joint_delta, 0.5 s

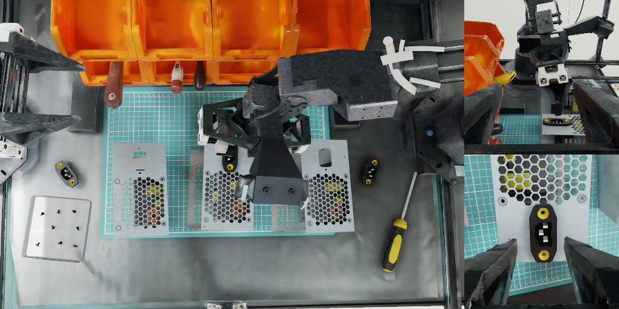R joints 2 8 5 12 62 -91, -54 -21 190, -19 26 -95, 5 97 25, 39. L joints -2 -55 65 -2 -12 -1, -9 176 341, -4 -100 4, -100 4 4, 56. Camera -161 1 806, 16 -2 -99, -2 -100 2

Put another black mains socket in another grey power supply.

R520452486485561549507
